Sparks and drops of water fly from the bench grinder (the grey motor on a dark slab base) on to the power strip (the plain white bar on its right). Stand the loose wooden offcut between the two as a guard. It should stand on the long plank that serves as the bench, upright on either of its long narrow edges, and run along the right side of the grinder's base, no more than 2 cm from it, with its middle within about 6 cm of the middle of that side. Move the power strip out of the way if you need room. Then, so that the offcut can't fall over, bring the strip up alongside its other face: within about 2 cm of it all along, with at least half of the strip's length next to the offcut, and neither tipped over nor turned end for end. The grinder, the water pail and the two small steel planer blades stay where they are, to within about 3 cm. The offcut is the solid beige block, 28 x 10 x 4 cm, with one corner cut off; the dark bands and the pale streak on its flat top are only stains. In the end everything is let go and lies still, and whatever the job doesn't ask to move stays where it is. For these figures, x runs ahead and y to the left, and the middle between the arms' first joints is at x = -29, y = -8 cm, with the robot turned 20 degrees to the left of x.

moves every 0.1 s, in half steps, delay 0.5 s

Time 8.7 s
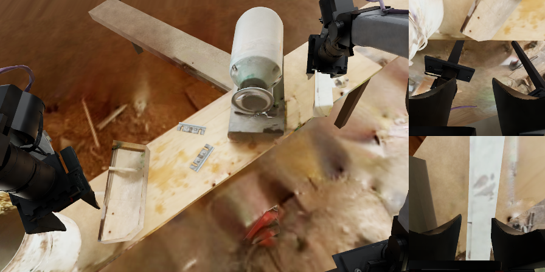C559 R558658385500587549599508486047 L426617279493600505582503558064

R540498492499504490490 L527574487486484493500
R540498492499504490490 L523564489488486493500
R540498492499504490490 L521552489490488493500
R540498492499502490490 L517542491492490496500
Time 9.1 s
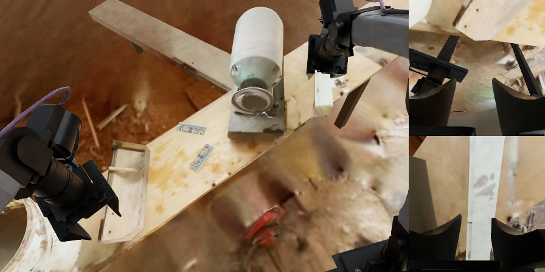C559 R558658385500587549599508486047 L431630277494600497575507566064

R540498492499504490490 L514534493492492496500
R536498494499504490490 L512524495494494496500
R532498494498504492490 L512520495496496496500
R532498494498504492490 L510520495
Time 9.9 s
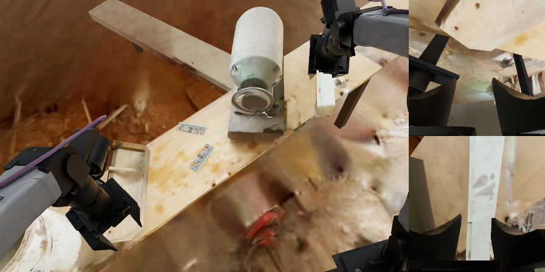C559 R559658385500587549599507487047 L436648275499599487567510574063

R532498494498504492490 L508514494
R530498494498504492490 L508508496
R530498494498504492490 L506506496
R530498494498504492490 L506504496
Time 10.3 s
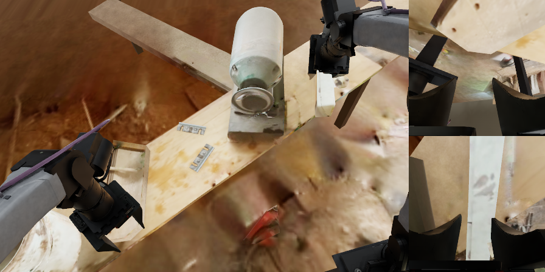C559 R559658385500587549599507487047 L436650275499599486566511575063

R530498494498504492490 L506504496
R530498494498504492490 L506504498
R528498494498504494490 L506504498
R522498495498504494490 L506504498
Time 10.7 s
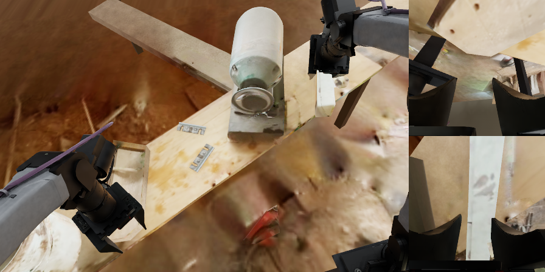C559 R559658385500587549599507487047 L437652275499599486565511575063

R516498495 L506504498
R510498497 L506504498
R508496496 L506504498
R508496496 L504502498
R508496496
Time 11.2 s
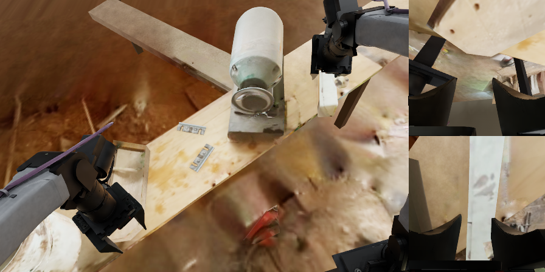C559 R561658385502587549599505486047 L437652275499599486565511575063

R506498496
R506496496
R504498496500502498540 L500526498
R504498498500502498540 L500548498
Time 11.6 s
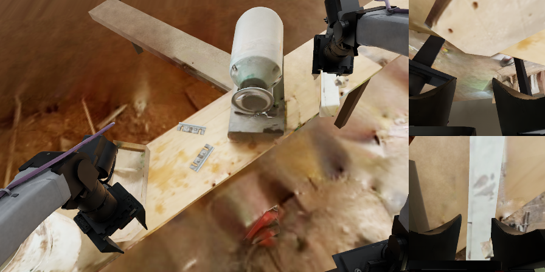C559 R562658385503587549599504486047 L437652275500599485565511575063

R502494500500502500535 L494562500
R490484507 L488562503
R483458509504496504500 L471538514
R483432509504496506500 L457514520496504500500
R483398521510496507500 L448500527500510500500
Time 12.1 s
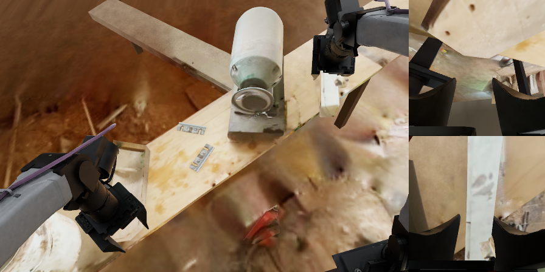C559 R563659384505588548599503485068 L437654275500599486565510575063

R482368539520498507500 L446494535504518500500
R480372541522498507500 L444494535506516504500
R477372525526492507500 L436494536506520508500
R474374507528486506500 L430494540507522510500
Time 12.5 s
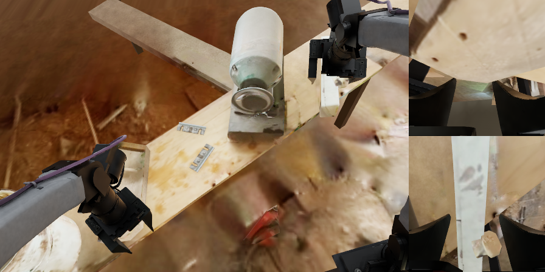C559 R566661381508590543599499483086 L436664276501599484565512575063

R467390476532476504500 L424494542507522510500
R459410450534468500500 L422494542507522512500
R457440444526468499500 L428494536507520512500
R447456439524464497500 L432496534505518512500
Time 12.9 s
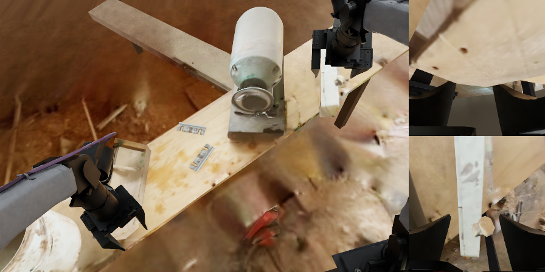C559 R566651381508591541599498483086 L432664278505598482570510571063

R441462437526460497500 L432496534505518514500
R447464441522464499500 L436496534505514514500
R443456445526462499500 L444496529507510514500
R437458442528460500500 L453498525507504514500
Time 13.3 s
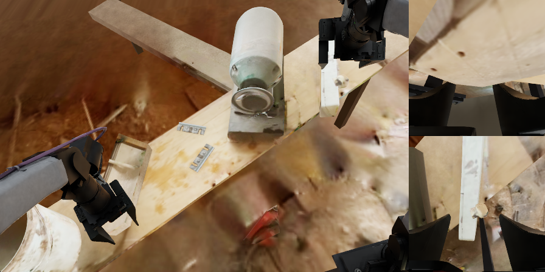C559 R566639375506584553600498491086 L426664281505598482576508564063

R439466447524464499500 L459498522507502514500
R437464446524462499500 L481484519505500514500
R435468444526460497500 L501472514505500514500
R441470449522464497500 L505468514507500514500
